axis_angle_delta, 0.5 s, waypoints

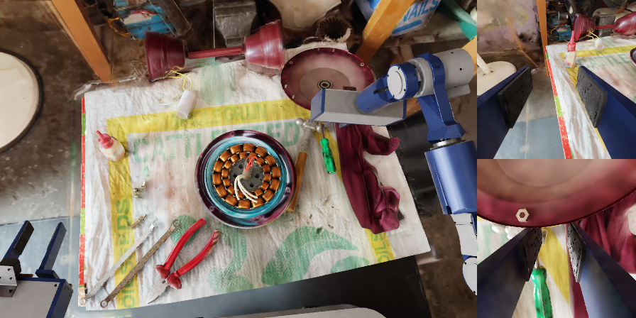R 615 -204 47, 26 -5 -96, -16 -99 1, 27. L 402 378 135, 90 -13 -41, -14 -99 0, 48. Camera 302 83 734, 32 -8 -94, -9 -99 5

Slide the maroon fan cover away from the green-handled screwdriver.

right position: -1.9 1.7 1.3; rotation: 0.21 0.59 -0.78 5.1; gripper: 2.5
left position: 0.0 0.0 0.0; gripper: 4.9
